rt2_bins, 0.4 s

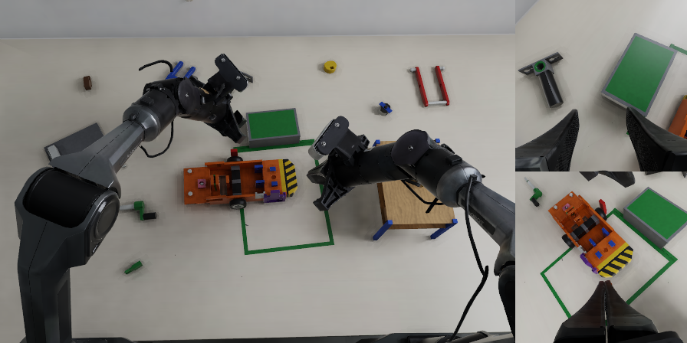R 316 -110 120, 23 56 -80, 82 -56 -16, 0. L 479 44 80, 38 -40 -83, -80 -59 -8, 52. Camera 3 3 850, 41 -1 -91, -2 -100 0

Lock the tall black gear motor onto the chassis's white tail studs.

0 128 128 128 128 128 128 255 159 136 115 110 120 163 135
